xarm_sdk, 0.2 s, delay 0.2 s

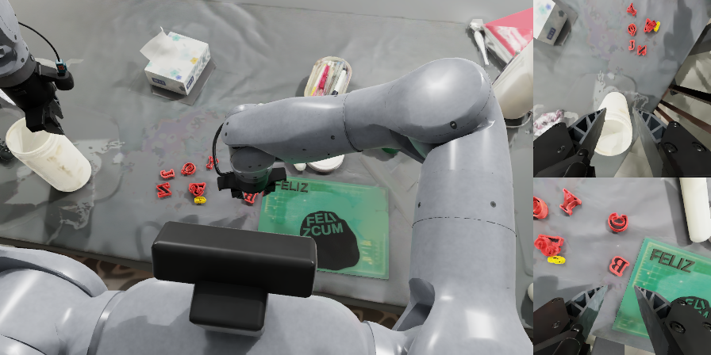R 334 42 59, 0 -1 -100, 28 -96 0, 39. L 368 428 229, 0 0 -100, -92 -39 0, 39. Camera 5 -28 864, 42 5 -90, 12 -99 0
right.set_servo_cartesian([334.0, 41.9, 58.9, 179.7, 0.2, 16.3])
right.set_gripper_position(402)
left.set_servo_cartesian([368.3, 427.7, 228.9, 180.0, 0.1, -67.0])
left.set_gripper_position(401)

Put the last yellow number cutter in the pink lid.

right.set_servo_cartesian([328.6, 157.9, 45.4, 179.8, 0.3, 17.6])
right.set_gripper_position(414)
left.set_servo_cartesian([368.1, 427.7, 228.7, 180.0, 0.1, -67.0])
left.set_gripper_position(395)
